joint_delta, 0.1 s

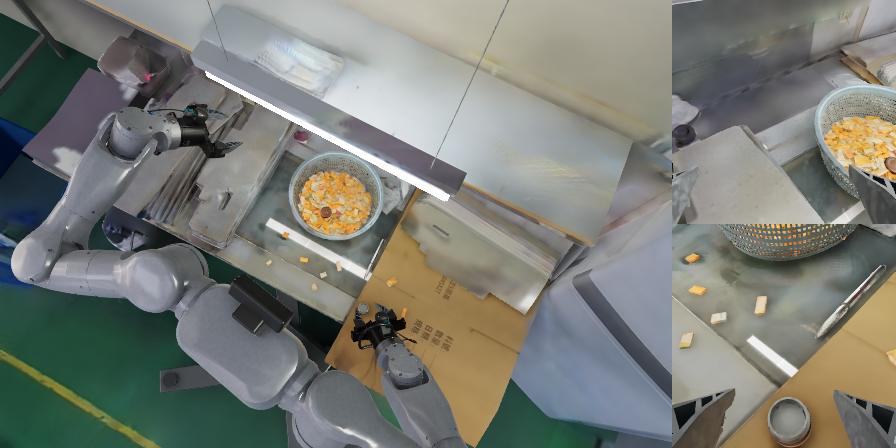R joints -32 -4 -27 -127 55 -3 0, 244 -124 68, 40 66 -63, 78 -61 -14, 53. L joints 151 -36 -159 -119 -56 42 -39, 352 397 287, 74 -32 -60, -39 -92 2, 83. Camera 45 -164 1373, 24 18 -95, 62 -79 1

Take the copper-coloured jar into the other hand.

R494493495494486508474500
